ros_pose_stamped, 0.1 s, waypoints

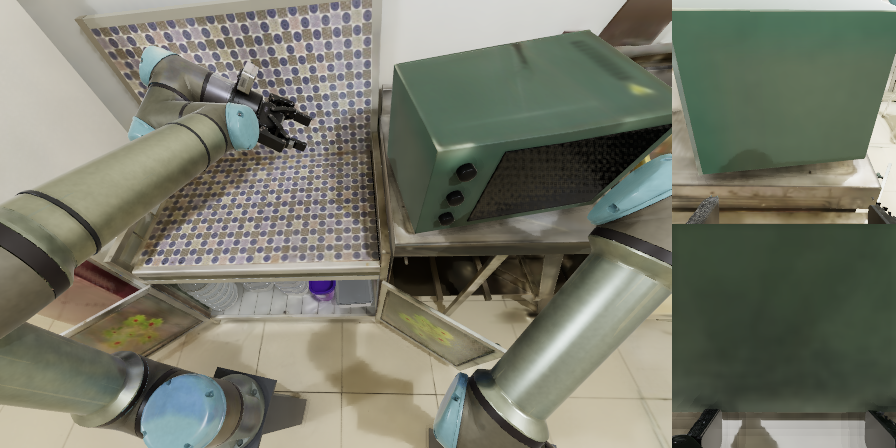R 701 -461 174, -19 59 -78, 95 32 0, 88. L 555 199 369, 12 -84 -53, -99 -15 1, 88. Camera 71 1 752, 54 19 -82, 19 -98 -9
right_pose: {position: {x: 0.7011, y: -0.4614, z: 0.1743}, orientation: {x: -0.552, y: -0.767, z: -0.193, w: 0.266}}
right_gripper: {position: 0.0876}
left_pose: {position: {x: 0.5546, y: 0.1992, z: 0.3689}, orientation: {x: 0.664, y: -0.569, z: 0.366, w: 0.318}}
left_gripper: {position: 0.0876}

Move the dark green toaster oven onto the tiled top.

right_pose: {position: {x: 0.6926, y: -0.4404, z: 0.1744}, orientation: {x: -0.555, y: -0.761, z: -0.197, w: 0.270}}
left_pose: {position: {x: 0.5549, y: 0.2001, z: 0.3697}, orientation: {x: 0.662, y: -0.574, z: 0.366, w: 0.313}}
